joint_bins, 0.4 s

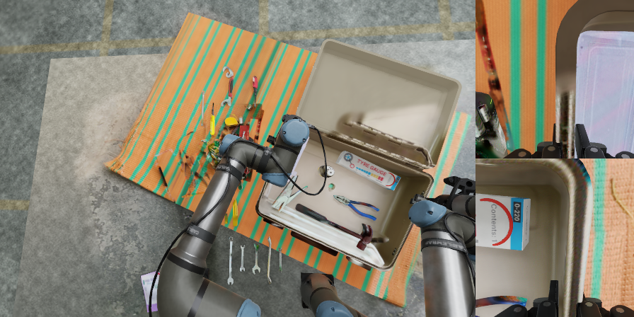R joints -118 -101 -108 -63 91 -6, 400 -636 134, 0 1 -100, -38 -93 -1, 16. L joints -112 -125 -74 -68 91 0, 626 -117 138, 8 -3 -100, -38 -93 0, 16. Camera 461 -1 981, 13 8 -99, 1 -100 -8

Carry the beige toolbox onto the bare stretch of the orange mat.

128 124 128 132 128 128 0 128 124 130 130 128 128 0
